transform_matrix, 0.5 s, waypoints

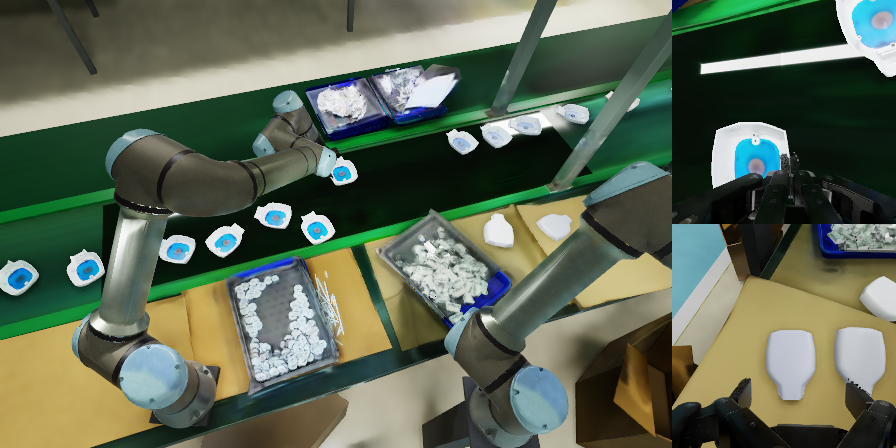R 492 -766 150, -26 35 -90, 76 65 4, 87. L 693 75 56, -2 -38 -92, -34 87 -35, 2. Camera -156 17 1065, 54 2 -84, 5 -100 1
right matrix: -0.595 0.762 -0.255 0.492 0.676 0.646 0.355 -0.766 0.435 0.038 -0.899 0.150; gripper: 0.087
left matrix: -0.942 -0.335 -0.023 0.693 -0.302 0.874 -0.380 0.075 0.147 -0.351 -0.925 0.056; gripper: 0.002

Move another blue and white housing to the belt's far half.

right matrix: -0.595 0.762 -0.256 0.492 0.675 0.646 0.355 -0.766 0.436 0.038 -0.899 0.151
left matrix: -0.945 -0.327 -0.027 0.709 -0.293 0.878 -0.379 0.079 0.147 -0.350 -0.925 0.030; gripper: 0.000
